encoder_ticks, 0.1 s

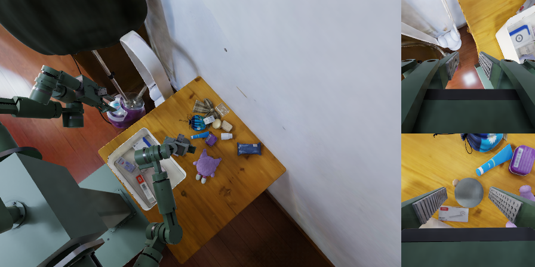R joints 151 -111 31 58 33 -89 -146, 517 -18 32, 29 17 -94, 49 -87 0, 81. L joints -124 -99 127 -138 -24 154 -36, 370 293 171, 23 -11 -97, -42 -91 0, 42. Camera 391 -299 1239, 18 21 -96, 77 -64 0
3771,780,2400,2706,2419,1033,382,81,634,922,3499,479,1772,3796,1636,42

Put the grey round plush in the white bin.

3760,779,2391,2688,2415,1055,377,82,634,922,3499,479,1772,3796,1636,44
